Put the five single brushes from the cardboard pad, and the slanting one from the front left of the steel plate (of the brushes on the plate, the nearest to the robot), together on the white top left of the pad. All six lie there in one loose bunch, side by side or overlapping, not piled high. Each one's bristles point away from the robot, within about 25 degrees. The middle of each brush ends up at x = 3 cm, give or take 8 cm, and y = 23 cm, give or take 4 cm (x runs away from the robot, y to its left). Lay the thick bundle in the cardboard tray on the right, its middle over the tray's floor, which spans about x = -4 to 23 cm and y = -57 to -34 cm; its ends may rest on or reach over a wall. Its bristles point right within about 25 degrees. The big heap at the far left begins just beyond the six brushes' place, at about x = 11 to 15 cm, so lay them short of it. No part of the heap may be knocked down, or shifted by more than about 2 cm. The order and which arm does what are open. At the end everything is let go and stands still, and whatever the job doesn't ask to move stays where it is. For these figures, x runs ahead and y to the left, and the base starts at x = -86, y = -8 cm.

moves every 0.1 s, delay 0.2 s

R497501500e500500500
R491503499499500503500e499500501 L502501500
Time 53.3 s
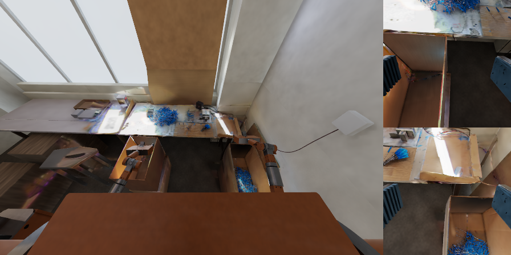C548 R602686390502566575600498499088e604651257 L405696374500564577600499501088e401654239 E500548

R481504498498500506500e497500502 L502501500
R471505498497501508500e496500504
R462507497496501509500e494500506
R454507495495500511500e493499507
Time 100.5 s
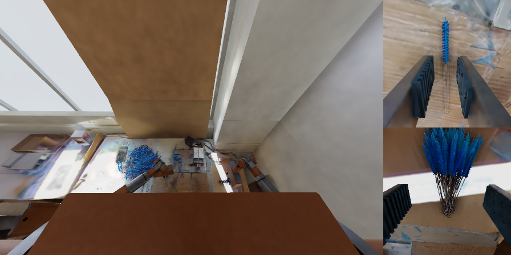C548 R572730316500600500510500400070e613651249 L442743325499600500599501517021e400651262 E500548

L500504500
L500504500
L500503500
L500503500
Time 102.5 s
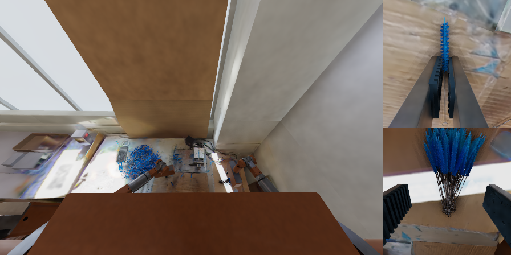C548 R572730316500600500510500400070e613651249 L444746326500600500598500518005e402651263 E500548

L500495500
L500489500
L500487500
L500488500
L500488500
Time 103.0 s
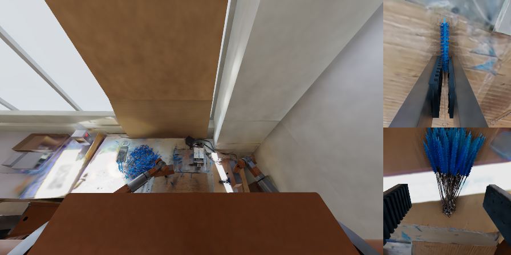C548 R572730316500600500510500400070e613651249 L443744327500600500598500518005e401651263 E500548

L500487500
L501493500
hold
hold
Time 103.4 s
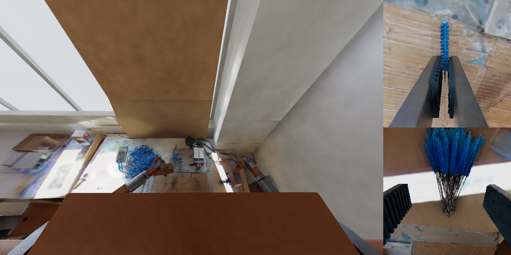C548 R572730316500600500510500400070e613651249 L443738327500600501598500518005e400651262 E500548

hold
L487503495499501500495e489500494
L454509480499505499495e463500478
L418511466499510499495e435496460
L401506458499514501495e423488453
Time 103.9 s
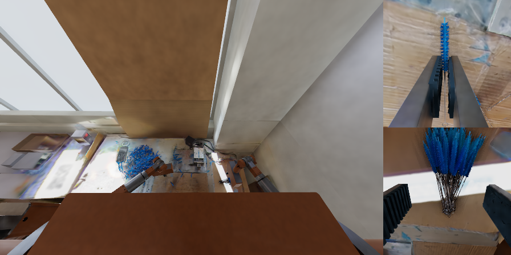C548 R572730316500600500509500400070e613651249 L439739325501600500599499516005e395651260 E500548

L412496463501514502495e430481458
L442493475501510502495e453484472
L476497489500504501495e481492489
L495500498
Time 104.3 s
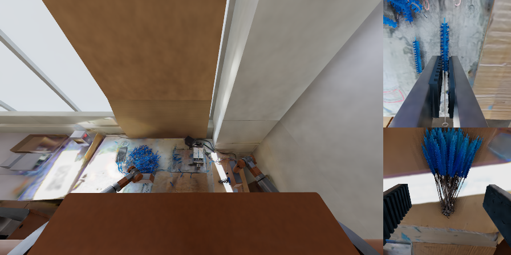C548 R572730316500600500510500400070e613651250 L403740311499600500600501498005e369647244 E500548

hold
hold
hold
hold
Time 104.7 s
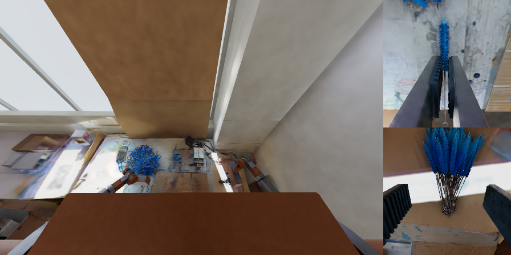C548 R572730316500600500510500400070e613651249 L399740308499600499600501496005e365645241 E500548

L500504500
L500508500
L500506500
L500506500
L500507500
L500507500
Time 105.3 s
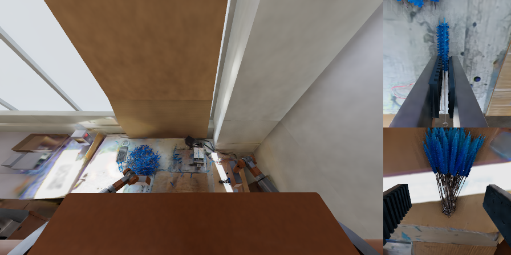C548 R572730316500600500510500400070e613651249 L399742309499600500600501496005e366645242 E500548

L501503500500500500514
L500500500500500500511
L500494500500500500512
L500488500500500500505
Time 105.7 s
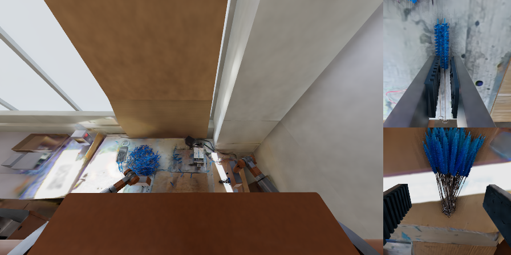C548 R572730316500600500510500400070e613651249 L399744308499600499600501497013e367646242 E500548

L500486501
L500486501
L500491500
L500497500
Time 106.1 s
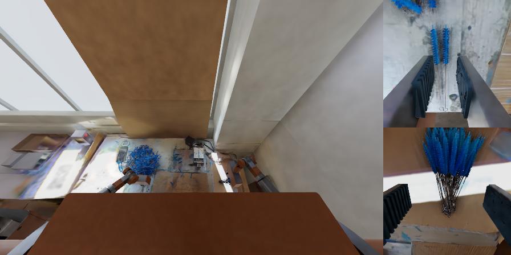C548 R572730316500600500510500400070e613651249 L400739310500600500600500496021e366645242 E500548

hold
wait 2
L504501501500498500500e505502499
L514504503501495500500e517508497
L530507505502490499500e535515494
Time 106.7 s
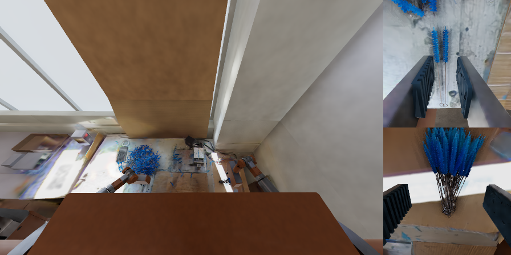C548 R572730316500600500510500400070e613651249 L400738310500600500600500496021e365645242 E500548

L544508505502485499500e551519491
L555507504502482499500e565519490
L563505502502479498500e575516489
L567502499501478498500e581510489
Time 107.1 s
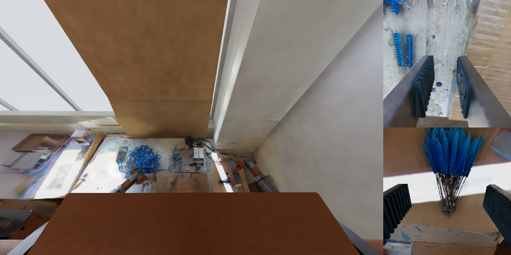C548 R572730316500600500510500400070e613651249 L411740312499600503600500510021e378650240 E500548

L568498496499478498500e582503491
L567494494498479498500e579496493
L561490493498481499500e572491495
L553489492497484499500e561488496
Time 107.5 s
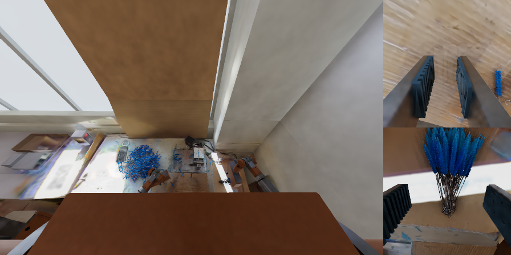C548 R572730316500600500510500400070e613651249 L436741312499600504591499541021e411655236 E500548

L541490493497488498500e546488498
L524493496499493499500e527492498
L510497499e510497499
L502500500
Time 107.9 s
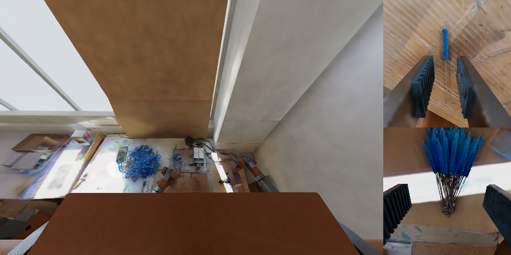C548 R572730316500600500510500400070e613651249 L459736309500600501578499562021e437650234 E500548

hold
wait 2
L499504501
L497507503
L497506503
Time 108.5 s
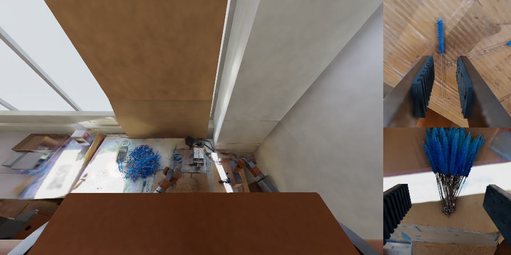C548 R572730316500600500510500400070e613651249 L460736308500600500577500563021e439649234 E500548

L498506503
L498507503e490503506
L497506503500499500500e489503506
L496504503
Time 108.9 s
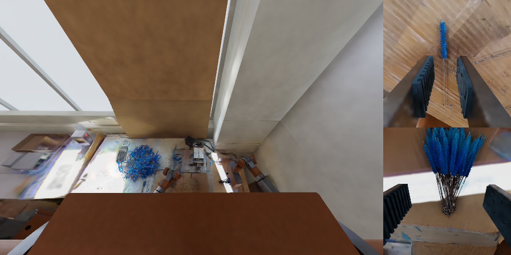C548 R572730316500600500510500400070e613651249 L459739309500600500577500563021e438650235 E500548

L498504502
L499504502
L499504501
L499504501
